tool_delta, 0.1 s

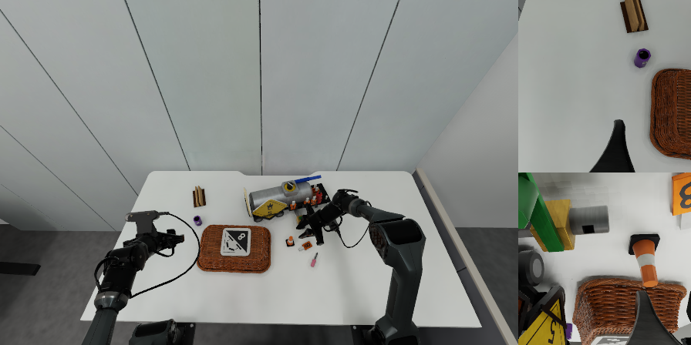R 148 865 406, -57 82 -9, 16 0 -99, 32. L -316 699 320, -6 79 61, 99 0 11, 60. Camera 955, -1 77 63, 100 2 0

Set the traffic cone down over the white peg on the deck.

R499500521500500499499 L500500500500500500501
